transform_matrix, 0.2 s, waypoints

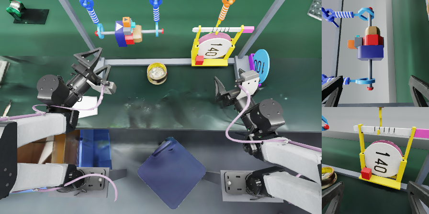R 340 -210 159, 94 33 -10, 33 -94 2, 83. L 382 207 188, 82 -57 -2, -3 0 -100, 88. Camera 55 3 715, 30 2 -95, 2 -100 -2
right matrix: 0.092 0.330 0.940 0.340 0.054 -0.944 0.326 -0.210 0.994 0.021 -0.104 0.159; gripper: 0.083
left matrix: -0.571 -0.025 0.821 0.382 -0.821 0.003 -0.571 0.207 0.012 -1.000 -0.023 0.188; gripper: 0.088

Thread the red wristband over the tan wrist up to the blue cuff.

right matrix: 0.032 0.256 0.966 0.342 0.014 -0.967 0.256 -0.225 0.999 0.006 -0.035 0.164; gripper: 0.084
left matrix: -0.584 0.000 0.812 0.375 -0.812 0.002 -0.584 0.208 -0.001 -1.000 -0.001 0.197; gripper: 0.090
